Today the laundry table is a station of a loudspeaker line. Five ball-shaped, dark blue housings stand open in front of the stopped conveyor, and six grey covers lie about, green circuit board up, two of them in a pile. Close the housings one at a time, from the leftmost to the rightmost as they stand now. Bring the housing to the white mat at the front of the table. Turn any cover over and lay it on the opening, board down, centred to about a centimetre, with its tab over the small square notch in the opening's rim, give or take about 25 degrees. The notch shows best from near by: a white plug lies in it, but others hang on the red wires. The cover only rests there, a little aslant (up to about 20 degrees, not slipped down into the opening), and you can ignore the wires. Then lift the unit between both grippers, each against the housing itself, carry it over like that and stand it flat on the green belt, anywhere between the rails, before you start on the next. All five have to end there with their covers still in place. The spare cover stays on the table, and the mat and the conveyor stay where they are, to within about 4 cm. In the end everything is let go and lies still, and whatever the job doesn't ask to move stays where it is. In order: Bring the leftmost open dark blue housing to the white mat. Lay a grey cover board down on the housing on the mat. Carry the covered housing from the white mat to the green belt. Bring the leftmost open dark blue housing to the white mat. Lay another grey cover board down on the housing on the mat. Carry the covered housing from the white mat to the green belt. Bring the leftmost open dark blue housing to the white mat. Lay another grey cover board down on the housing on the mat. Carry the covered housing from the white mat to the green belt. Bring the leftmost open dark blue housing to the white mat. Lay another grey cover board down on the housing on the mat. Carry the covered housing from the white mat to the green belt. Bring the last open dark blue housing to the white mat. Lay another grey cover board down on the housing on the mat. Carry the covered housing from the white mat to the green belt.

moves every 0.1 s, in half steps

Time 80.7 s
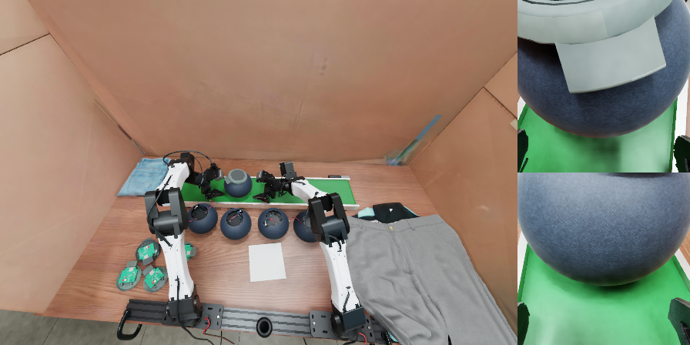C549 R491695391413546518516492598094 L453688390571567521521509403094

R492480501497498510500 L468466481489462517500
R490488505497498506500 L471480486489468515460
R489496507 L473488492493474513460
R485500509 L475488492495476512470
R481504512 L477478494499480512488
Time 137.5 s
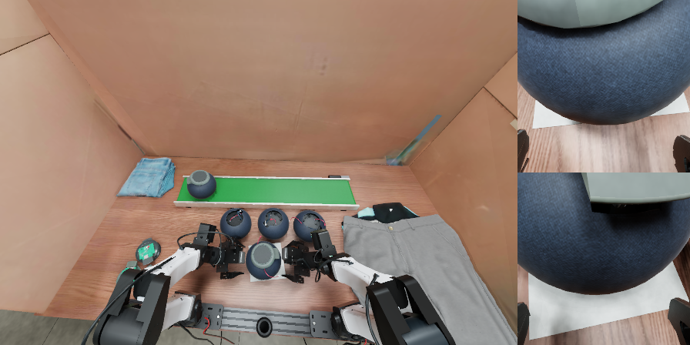C549 R519704309425564516508485599093 L482703311576564507497514401093

R476500500 L524502498
R470498500496500502500 L530500498498498498500
R470496498494500504500 L530496496496498498500
R471490494495498508500 L527490492493502493500
R471482494497494510500 L525484490493504489500
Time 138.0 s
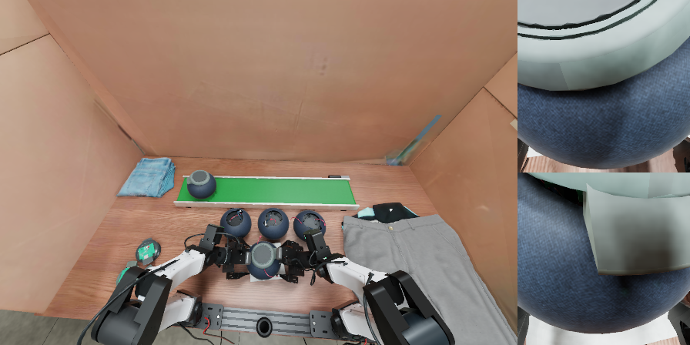C549 R514704310424563516508485599093 L487703311577563507497514401093

R467468495499488516500 L529470492499508484500
R461454495504484522500 L534456493502512478500
R456428504510484525500 L538432501508514475500
R451404510514482529500 L543408506512514471500
R451374510516482529500 L545378508515516469500
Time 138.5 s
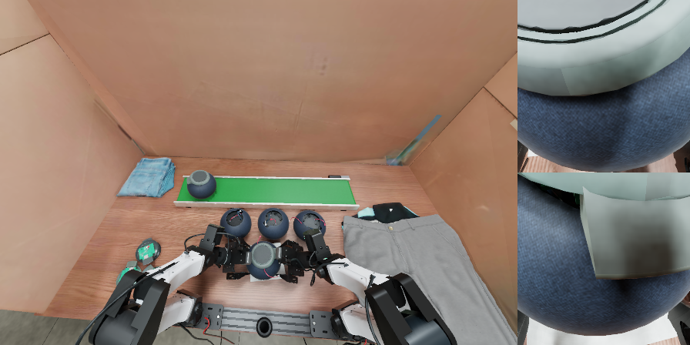C549 R514702309424563516508485599093 L487702311576564508498514401094

R451348512517482531500 L545352508515516467500
R449362514519482531500 L545366512515516467500
R451352508517480531500 L543356506515516467500
R453340496511478531500 L542344495509518467500
R453352496513478533500 L542356495511518467500
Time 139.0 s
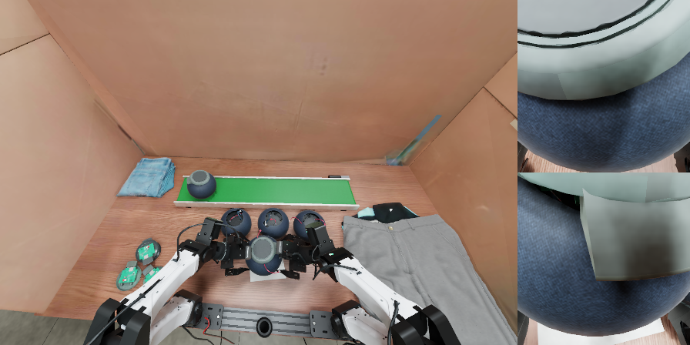C549 R514689311425564518509483598094 L487689312576564510499516401094

R455348496515478533500 L542350495513520467500
R457340488511478531500 L541342487509520467500
R457354488513478533500 L541358489511520465500
R457362488517478533500 L541366489515520465500
R458368481511478533500 L539372481509520467500
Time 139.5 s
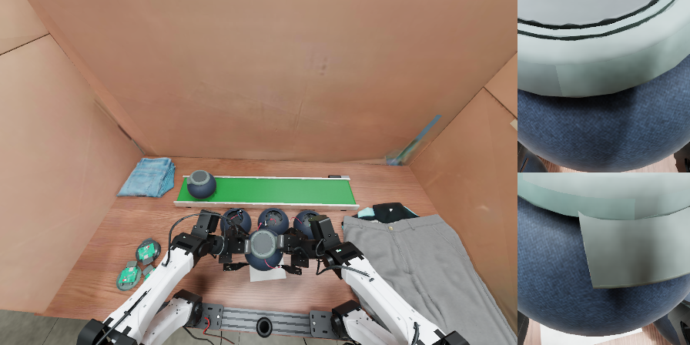C549 R514677311425564519510482598094 L487677313576564510499517401094

R458374481509476533500 L539378481507520467500
R458388481511476533500 L539390483509520467500
R458404481509476531500 L539408483507520467500
R458410479509476531500 L539414481507520465500
R458412479509476531500 L539416481507520465500
